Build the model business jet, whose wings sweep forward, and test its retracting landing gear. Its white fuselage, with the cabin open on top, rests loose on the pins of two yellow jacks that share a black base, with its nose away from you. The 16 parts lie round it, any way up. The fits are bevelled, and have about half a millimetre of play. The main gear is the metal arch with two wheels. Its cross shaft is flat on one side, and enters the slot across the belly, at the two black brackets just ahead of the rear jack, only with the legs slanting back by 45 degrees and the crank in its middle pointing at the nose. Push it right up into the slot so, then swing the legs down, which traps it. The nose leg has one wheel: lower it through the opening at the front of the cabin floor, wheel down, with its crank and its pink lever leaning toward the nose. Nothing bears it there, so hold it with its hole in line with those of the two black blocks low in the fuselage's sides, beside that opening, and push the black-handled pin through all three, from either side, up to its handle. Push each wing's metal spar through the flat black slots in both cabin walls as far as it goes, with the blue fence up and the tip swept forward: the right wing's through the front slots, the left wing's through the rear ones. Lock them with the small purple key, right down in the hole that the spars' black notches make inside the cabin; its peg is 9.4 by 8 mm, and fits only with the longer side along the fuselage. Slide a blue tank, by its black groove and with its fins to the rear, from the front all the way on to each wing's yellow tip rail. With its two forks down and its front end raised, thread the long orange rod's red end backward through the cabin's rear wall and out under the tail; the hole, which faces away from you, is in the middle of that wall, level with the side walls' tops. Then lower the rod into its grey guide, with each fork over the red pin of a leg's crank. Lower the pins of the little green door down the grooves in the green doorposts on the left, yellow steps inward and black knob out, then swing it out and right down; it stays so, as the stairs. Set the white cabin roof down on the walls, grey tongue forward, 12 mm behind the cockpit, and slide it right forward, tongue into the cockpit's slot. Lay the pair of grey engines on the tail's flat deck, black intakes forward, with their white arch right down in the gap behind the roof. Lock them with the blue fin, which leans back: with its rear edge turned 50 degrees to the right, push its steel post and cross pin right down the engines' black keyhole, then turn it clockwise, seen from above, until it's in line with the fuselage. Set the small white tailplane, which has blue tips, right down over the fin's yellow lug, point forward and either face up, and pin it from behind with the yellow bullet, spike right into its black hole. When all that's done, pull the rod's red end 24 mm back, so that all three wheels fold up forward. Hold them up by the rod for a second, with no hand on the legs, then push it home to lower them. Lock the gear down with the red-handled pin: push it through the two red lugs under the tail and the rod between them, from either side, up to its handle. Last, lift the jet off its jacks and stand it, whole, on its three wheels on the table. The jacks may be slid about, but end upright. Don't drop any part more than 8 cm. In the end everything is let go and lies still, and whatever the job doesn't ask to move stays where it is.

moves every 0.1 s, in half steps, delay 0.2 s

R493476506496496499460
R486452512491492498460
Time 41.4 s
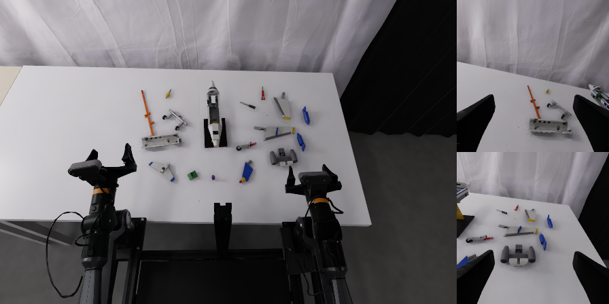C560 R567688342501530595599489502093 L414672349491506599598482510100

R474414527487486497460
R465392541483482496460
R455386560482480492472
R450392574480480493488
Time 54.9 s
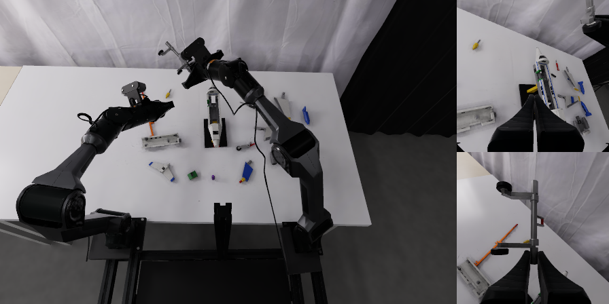C560 R476650415440550562563482575009 L456671390548556567582444489000

R585470502526494496491 L579532512483514490500
R571470504522496499491 L562526510486510491500
R573472503522500499491 L563526505486510491500
R578476500524502498491 L569528504484510492500
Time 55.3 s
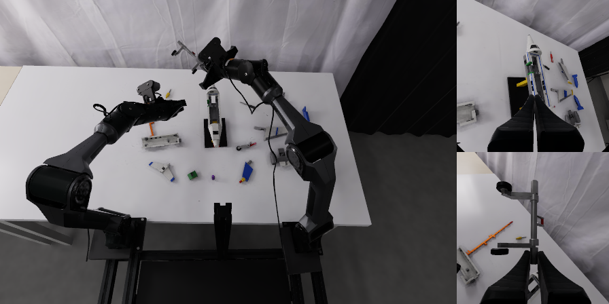C560 R487648414438547563558474577009 L465676392553560560579440489000

R590478499526504496491 L579534502482512492500
R572478501522506497491 L564528501486510493500
R574480499522510497491 L563530497486510495500
R581484495520512497491 L567532494486510495500
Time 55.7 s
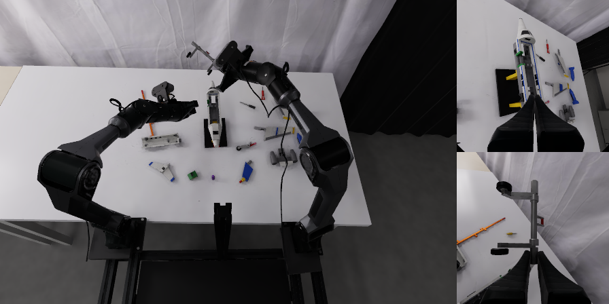C560 R499647413439542567556464574009 L475681393558563552577437490000

R593490494523514492491 L574536492484510494500
R576488498519512495491 L558528494486508495500
R573496497517514492491 L548522495488506495500
R579506495514518488491 L542518494491506496500
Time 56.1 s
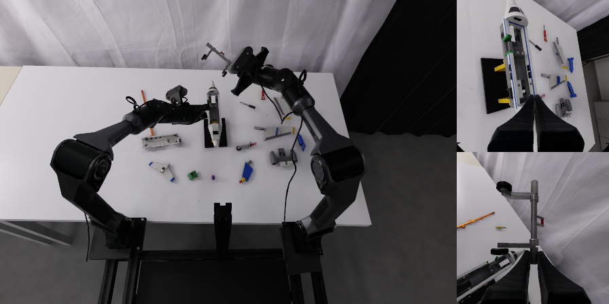C560 R511647412443537573557454568009 L485688392561565544576435491000

R591516495513520487491 L543518492491506496500
R573512497512518489491 L537514491491506496500
R571520504509518486491 L525506494495504497500
R572530507506520484491 L516502496
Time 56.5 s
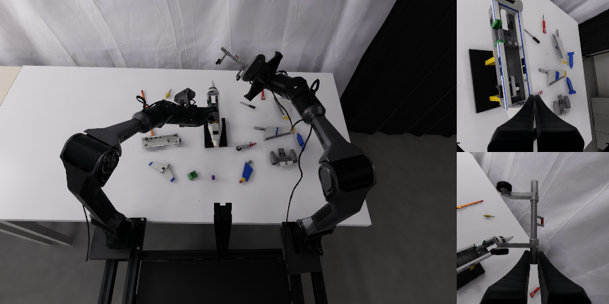C560 R523651410451537579558446561009 L490691391563567540575434492000

R580540509506522480491 L510498498
R566530509504518483491 L508498500
R561534514502518483491 L508498498
R560542518501520479491 L508498500
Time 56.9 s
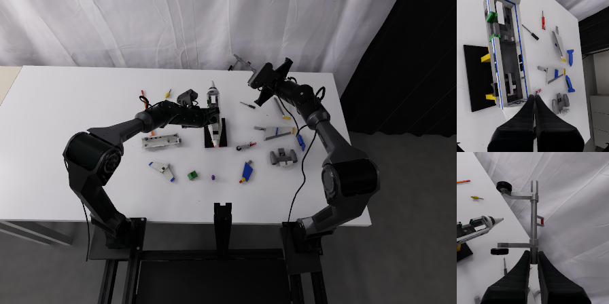C560 R532657411461540583556440556009 L491691391563567540575434492000

R567558523500522473491 L508498500
R554550518499518480491 L506500499
R554556520499516478491
R559558523500518475491
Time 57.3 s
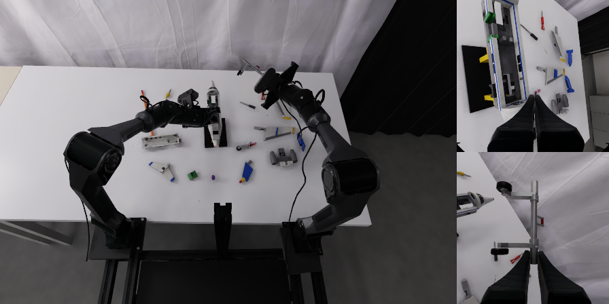C560 R540664414473544586553432552009 L491691391564566539574433492000

R564562526501518471491
R566568527504516464491
R566570527507512459491
R555558524508508465491
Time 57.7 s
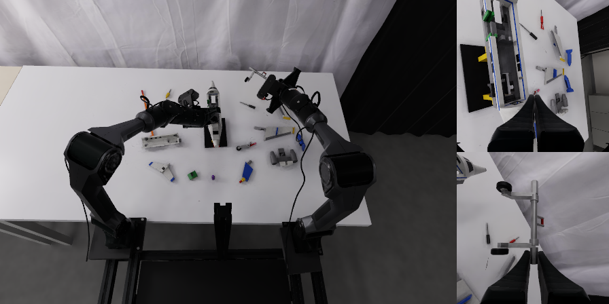C560 R548674417486548587545425548009 L492691391564566539574433492000

R544560522512500466491
R535562525518492463491
R509568520520480464491
R487570515521470468491
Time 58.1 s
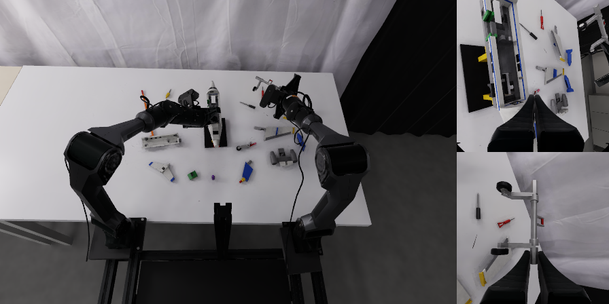C560 R554686420495546589526415545009 L492691391564566539574433492000

R461564501520462481491
R445558493516458490491
R450540489512466497491
R448536482507468502491
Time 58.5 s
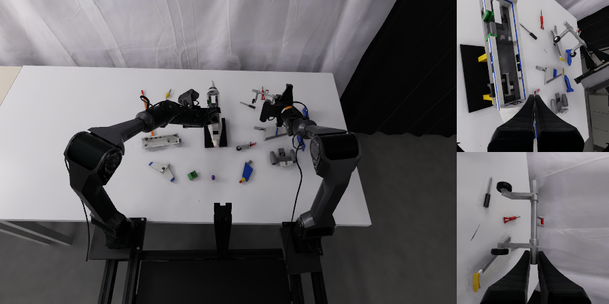C560 R549698420483541590506409542009 L492691391564566539574433492000

R444538472506466507491
R448536471504468509491
R446538464500468510491
R450532463498470511491
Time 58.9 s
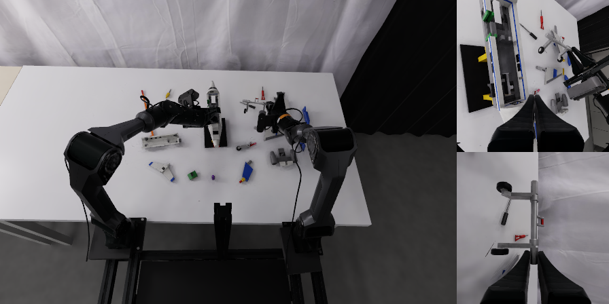C560 R542704417467539586499409541009 L492691391564566539574433492000

R454528464497472513491
R459524467497476513491
R472514476498484511491
R476510479498488509491
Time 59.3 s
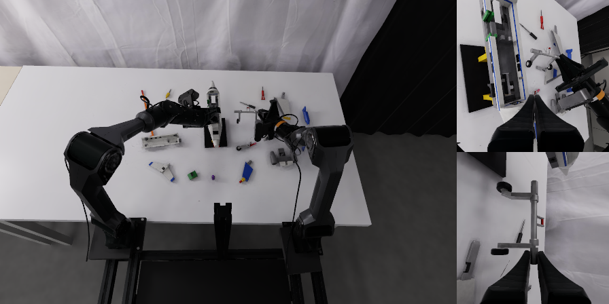C560 R536708412455539580496409542009 L492691391564566539574433492000

R481510480496490509491
R480510478497490511491
R480510478497490511491
R483510479496490509491
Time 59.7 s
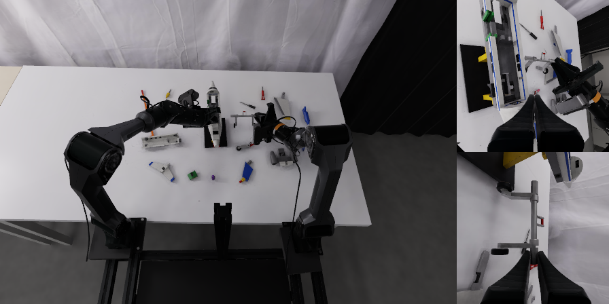C560 R533710410450539577496410543009 L492691391564566539574433492000

R485508481496490509491
R485508481496492509491
R488508482496494509491
R490504486498496509491
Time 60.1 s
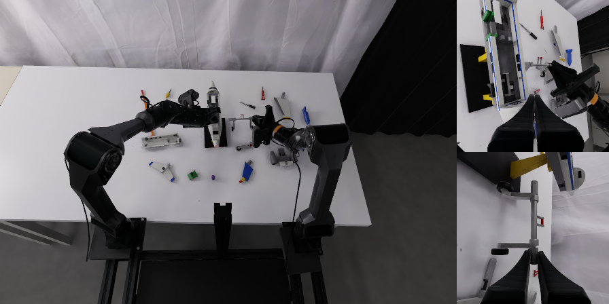C560 R531711408446539574495410544009 L492691391564566539574433492000

R491502490498496509491
R494500491498498507491
R494500493499498506491
R496500493499498506491
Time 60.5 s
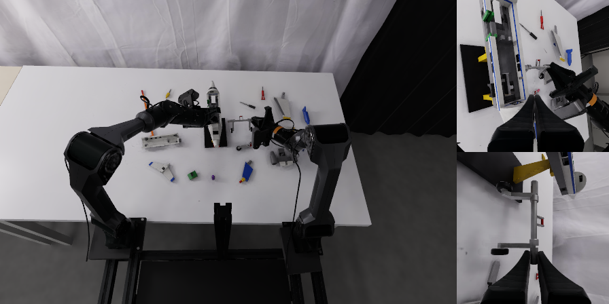C560 R530712407445539574496411544009 L492691391564566539574433492000

R497500495
R497500497
R500500498
hold
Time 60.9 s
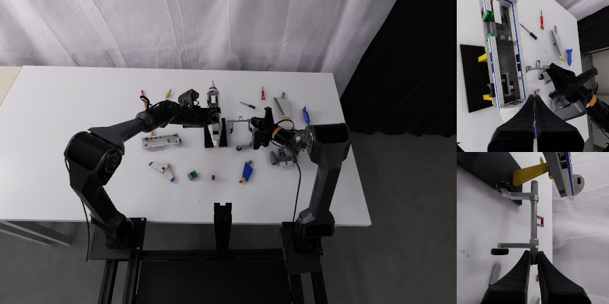C560 R530712407443538573497411545009 L492691391564566539574433492000

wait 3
R481500498
R462500497
R445500495
R439500496
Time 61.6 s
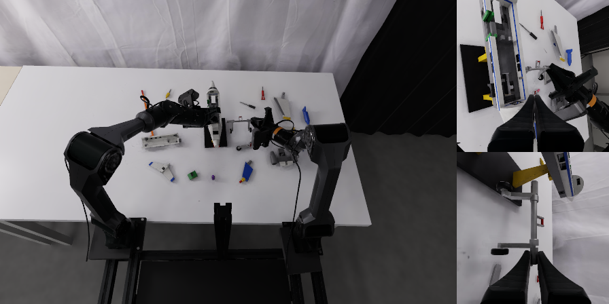C560 R528712406442538573498411545009 L492691391564566539574433492000

R440502498
R440502500
R441500502
R441498504499502496491
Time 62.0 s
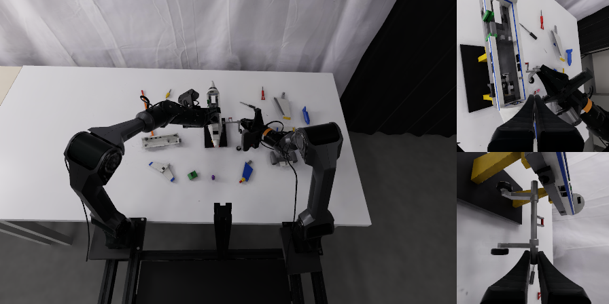C560 R516712404442538572498411545009 L492691391564566539574433492000

R441498504
R445498503497502497491
R462498503
R478496493487502497491
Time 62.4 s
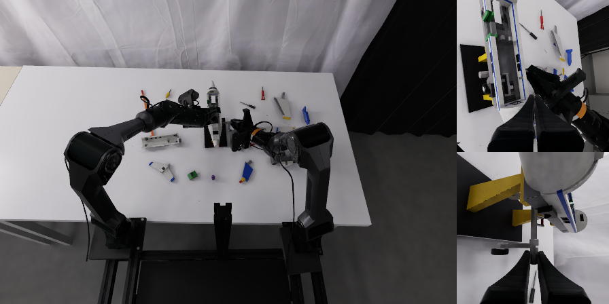C560 R506712404441539571497411546009 L492691391564566539574433492000

R488494486479502497491
R493490481472502496491
R493480481475500498491
R494480483479498497491
